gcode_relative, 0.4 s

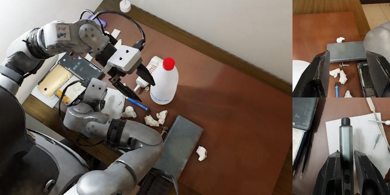R 220 31 51, 53 12 -84, 10 -99 -9, 17. L 249 -119 268, -15 -87 -48, -99 16 1, 46. Camera 88 -199 755, 29 14 -95, 45 -89 1

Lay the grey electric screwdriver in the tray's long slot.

T1 G91 G1 X-7.4 Y-48.9 Z1.6 A-1.5 B-1.6 C3.6 S0.0
T2 G91 G1 X0.0 Y0.0 Z0.0 A0.0 B0.0 C0.0 S46.0
